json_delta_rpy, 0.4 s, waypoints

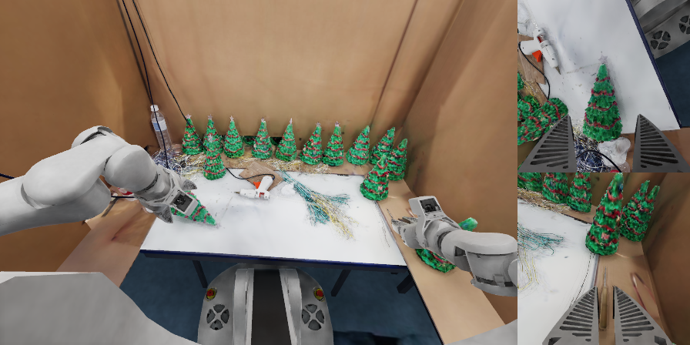R 194 -429 46, 73 -20 -65, 1 -95 31, 25. L 202 262 121, 51 4 -86, -76 49 -43, 108. Base. Camera -229 28 595, 77 0 -63, 0 -100 0

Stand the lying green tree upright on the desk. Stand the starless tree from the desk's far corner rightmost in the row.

{"right": {"position": {"x": -9.8, "y": 17.5, "z": 41.6}, "rotation": {"roll": 0.7, "pitch": 0.2, "yaw": 0.5}, "grip": 0.23}, "left": {"position": {"x": 0.0, "y": 0.0, "z": 0.1}, "rotation": {"roll": -0.5, "pitch": 0.1, "yaw": 0.3}}}
